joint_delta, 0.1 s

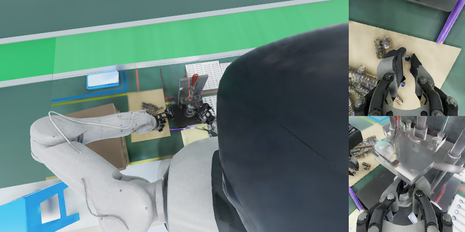R joints -54 -36 3 -119 -44 33 -10, 342 -29 109, 74 62 -26, 64 -77 0, 7. L joints -9 -42 49 -113 25 0 -24, 293 164 13, 9 -33 -94, -97 -26 -1, 7. Camera 107 119 871, 26 -4 -96, -17 -99 0

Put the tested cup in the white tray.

R492520495483496504490494 L495525502483505505515493
